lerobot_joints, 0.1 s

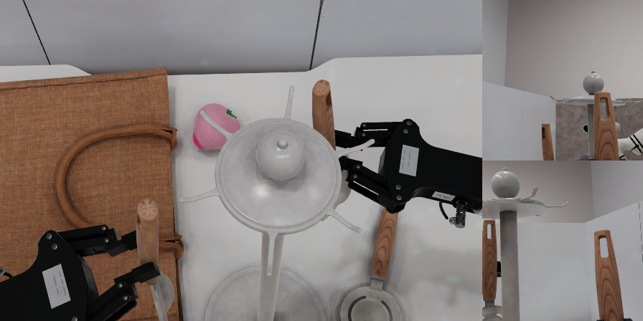R joints 33 99 -118 -38 -19 -75 56, 395 -41 264, 30 95 6, 95 -30 -1, 20. L joints -1 -90 -75 -63 -155 88 300, 283 138 320, 30 -94 16, -95 -30 1, 23. Camera 112 71 774, 48 -3 -88, -7 -100 0
{"right_j1.pos": 33.0, "right_j2.pos": 99.1, "right_j3.pos": -118.5, "right_j4.pos": -38.0, "right_j5.pos": -19.3, "right_j6.pos": -74.9, "right_j7.pos": 56.1, "right_grip.pos": 33, "left_j1.pos": -1.2, "left_j2.pos": -89.7, "left_j3.pos": -75.4, "left_j4.pos": -62.7, "left_j5.pos": -155.4, "left_j6.pos": 87.9, "left_j7.pos": 299.8, "left_grip.pos": 37}

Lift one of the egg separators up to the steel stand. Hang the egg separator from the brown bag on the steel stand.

{"right_j1.pos": 32.9, "right_j2.pos": 99.1, "right_j3.pos": -118.4, "right_j4.pos": -38.0, "right_j5.pos": -19.3, "right_j6.pos": -74.9, "right_j7.pos": 56.1, "right_grip.pos": 0, "left_j1.pos": -0.3, "left_j2.pos": -88.5, "left_j3.pos": -75.9, "left_j4.pos": -67.6, "left_j5.pos": -156.1, "left_j6.pos": 85.6, "left_j7.pos": 297.8, "left_grip.pos": 0}
